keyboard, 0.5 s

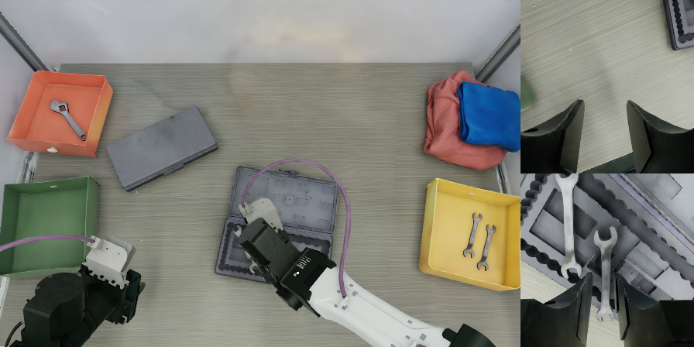R 19 817 130, -24 88 41, 88 1 47, 21. L -244 729 79, 28 68 68, 92 0 -38, 45. Camera 863, 0 93 37, 100 0 0

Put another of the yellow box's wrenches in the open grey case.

R> x16 L> x1
